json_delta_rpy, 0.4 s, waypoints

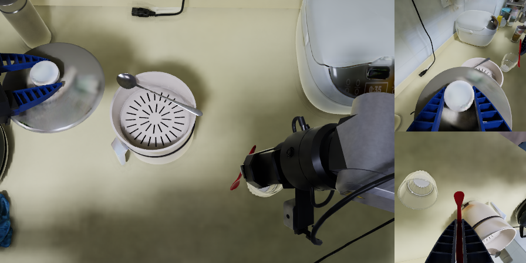R 313 -107 212, 10 36 -93, -32 90 31, 8. L 436 234 344, 44 -76 -47, -87 -50 -1, 44. Camera 167 3 874, 31 -2 -95, -1 -100 2

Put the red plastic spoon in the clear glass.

{"right": {"position": {"x": 10.2, "y": -60.5, "z": 5.6}, "rotation": {"roll": -16.5, "pitch": -8.2, "yaw": 20.9}, "grip": 0.00}, "left": {"position": {"x": 0.0, "y": 0.2, "z": 0.1}, "grip": 0.00}}
